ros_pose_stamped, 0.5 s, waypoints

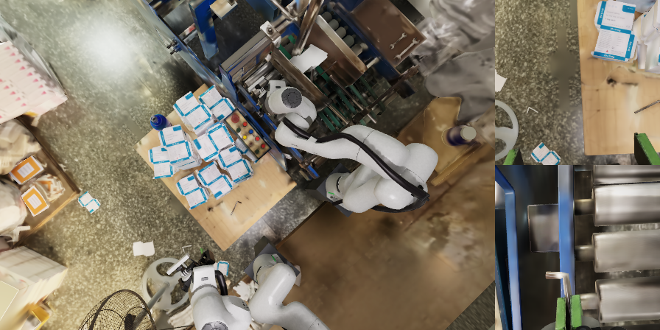R 570 -272 309, 30 -1 -95, -2 -100 0, 5. L 342 387 475, 46 1 -89, -3 -100 -3, 88. Camera 380 50 1466, 5 -6 -100, -74 -68 0
right_pose: {position: {x: 0.5696, y: -0.2725, z: 0.3090}, orientation: {x: 0.989, y: -0.011, z: 0.150, w: 0.002}}
right_gripper: {position: 0.0054}
left_pose: {position: {x: 0.3423, y: 0.3872, z: 0.4750}, orientation: {x: -0.972, y: 0.018, z: -0.236, w: 0.012}}
left_gripper: {position: 0.0876}

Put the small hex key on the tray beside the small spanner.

right_pose: {position: {x: 0.5381, y: -0.3061, z: 0.4676}, orientation: {x: 0.987, y: -0.058, z: 0.149, w: 0.006}}
right_gripper: {position: 0.0000}
